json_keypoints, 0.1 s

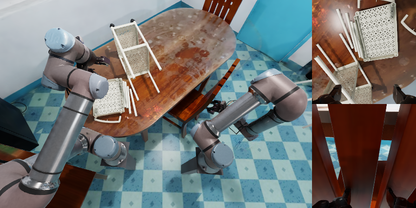R 480 -374 -121, 50 71 -50, 82 -57 0, 64. L 375 371 429, 49 -1 -87, -3 100 -2, 88. Camera -146 44 1021, 46 2 -89, 7 -100 2
{"right": {"points": [420.9, -459.4, -61.0, 445.9, -350.2, -121.2, 514.7, -398.5, -121.5]}, "left": {"points": [316.4, 372.1, 533.4, 373.2, 425.2, 427.3, 376.7, 317.7, 430.0]}}

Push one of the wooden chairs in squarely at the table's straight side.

{"right": {"points": [422.8, -440.1, -58.9, 450.4, -331.8, -119.2, 517.5, -381.0, -119.4]}}
